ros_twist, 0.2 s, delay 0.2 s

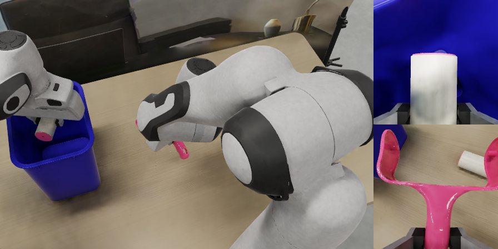R 401 -149 157, 7 22 -97, 45 -88 -16, 23. L 501 154 230, 1 -1 -100, -41 -91 0, 42. Camera -190 12 1098, 54 -18 -82, -31 -95 0

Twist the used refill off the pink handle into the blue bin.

right_twist: {linear: {x: -0.006, y: -0.021, z: -0.084}, angular: {x: -0.26, y: 0.26, z: -0.60}}
right_gripper: {position: 0.000}
left_twist: {linear: {x: 0.001, y: 0.004, z: 0.015}, angular: {x: 0.00, y: 0.00, z: 0.00}}
left_gripper: {position: 0.061}
